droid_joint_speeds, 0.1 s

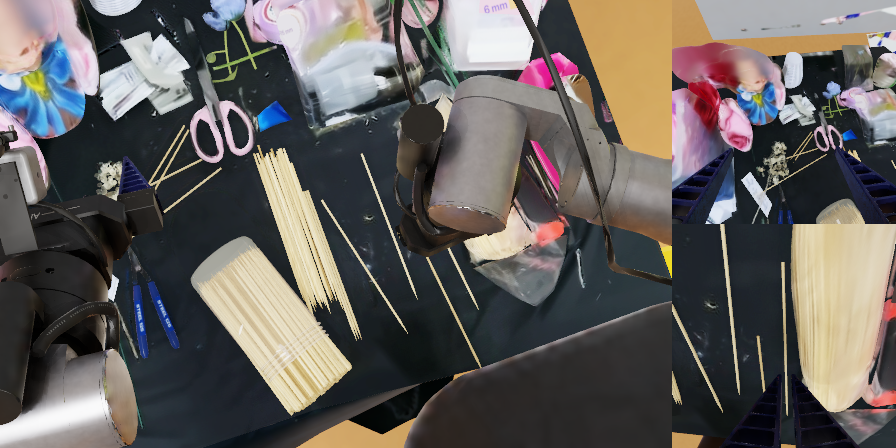R joints -39 -33 46 -100 -45 95 -38, 292 -131 33, 0 1 -100, 7 -100 -1, 12. L joints -8 8 8 -138 15 84 92, 437 216 244, 80 -13 -58, -15 -99 3, 103. Camera 155 60 1009, 20 -7 -98, -35 -94 0

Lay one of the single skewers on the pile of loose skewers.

[-0.14, -0.11, 0.22, 0.07, -0.11, -0.19, 0.09, 0.90, 0.00, 0.00, 0.00, 0.00, 0.00, 0.00, 0.00, 0.00]
